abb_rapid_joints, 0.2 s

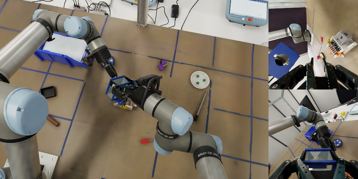R joints 92 -86 130 -186 -37 5, 485 -7 312, 44 81 -39, 58 -58 -57, 74. L joints -94 -133 -66 -130 46 -100, 524 18 190, -67 -65 -36, 40 9 -91, 28. Camera 256 -122 972, 30 7 -95, 22 -98 0
T_ROB_R: MoveAbsJ [92.1,-85.6,130.2,-186.2,-37.2,5.0], vmax, fine, tool0;
T_ROB_R: g_MoveTo 74.1;
T_ROB_L: MoveAbsJ [-94.0,-133.0,-66.1,-130.0,46.3,-100.2], vmax, fine, tool0;
T_ROB_L: g_MoveTo 28.4;

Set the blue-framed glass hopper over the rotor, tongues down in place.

T_ROB_R: g_MoveTo 48.5;
T_ROB_L: MoveAbsJ [-93.5,-133.7,-64.8,-137.5,46.1,-84.3], vmax, fine, tool0;
T_ROB_L: g_MoveTo 28.1;
